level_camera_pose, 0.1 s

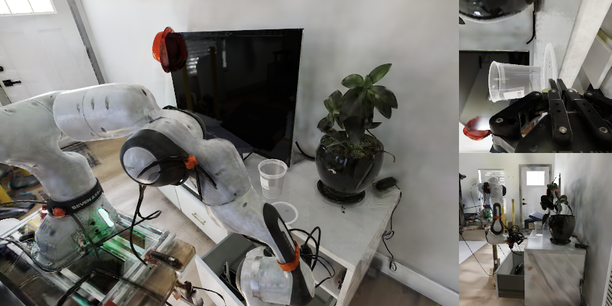R 132 659 556, 32 8 94, -3 100 -7, 6. Camera 1168, -4 52 85, 100 9 0
R533665389532508594497600493006

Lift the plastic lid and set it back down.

R533665389532508594497600493046
